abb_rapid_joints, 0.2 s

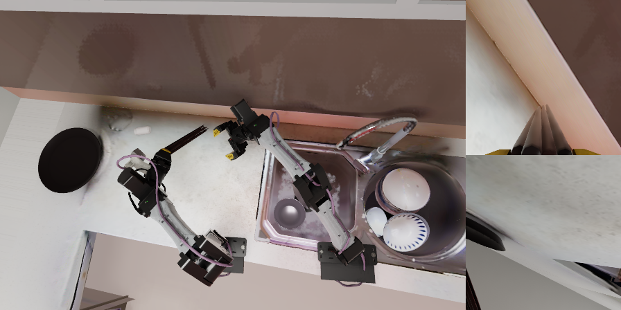R joints 40 139 131 -52 -43 100, 362 219 356, -16 76 -64, -78 -49 -39, 79. L joints 51 69 51 -19 46 -27, 300 412 437, 91 -2 -42, 33 -58 75, 26. Camera 2 -2 1373, 30 17 -94, 6 -99 -16
T_ROB_R: MoveAbsJ [40.1,138.6,130.9,-52.3,-42.8,99.7], vmax, fine, tool0;
T_ROB_R: g_MoveTo 79.4;
T_ROB_L: MoveAbsJ [51.0,69.4,51.2,-18.7,45.8,-26.7], vmax, fine, tool0;
T_ROB_L: g_MoveTo 25.9;

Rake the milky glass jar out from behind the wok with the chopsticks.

T_ROB_R: g_MoveTo 80.6;
T_ROB_L: MoveAbsJ [47.1,61.0,43.1,-15.6,45.9,-24.6], vmax, fine, tool0;
T_ROB_L: g_MoveTo 0.0;
